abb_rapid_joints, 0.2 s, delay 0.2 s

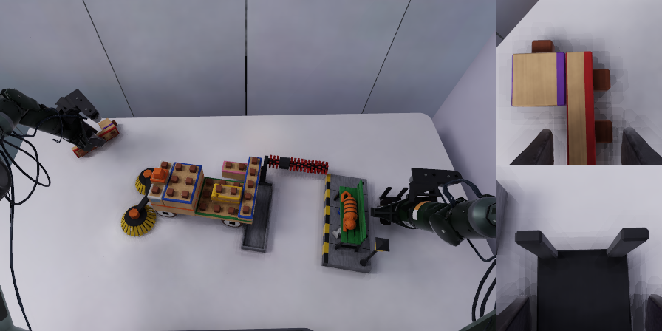R joints -21 104 -31 -49 -12 32, 319 -390 23, 49 -3 -87, -6 -100 0, 66. L joints 20 145 -120 -31 59 80, 549 375 32, 33 -37 -87, -74 -67 0, 41. Camera 2 -33 704, 55 -1 -83, -2 -100 0
T_ROB_R: MoveAbsJ [-21.1,104.0,-31.2,-48.8,-12.0,32.5], vmax, fine, tool0;
T_ROB_R: g_MoveTo 66.3;
T_ROB_L: MoveAbsJ [20.1,144.7,-120.3,-31.4,59.4,80.0], vmax, fine, tool0;
T_ROB_L: g_MoveTo 41.1;

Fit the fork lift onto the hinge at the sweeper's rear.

T_ROB_R: MoveAbsJ [-20.5,105.5,-31.4,-42.7,-13.5,26.1], vmax, fine, tool0;
T_ROB_R: g_MoveTo 66.0;
T_ROB_L: MoveAbsJ [19.2,146.3,-120.9,-31.9,58.1,79.9], vmax, fine, tool0;
T_ROB_L: g_MoveTo 41.3;
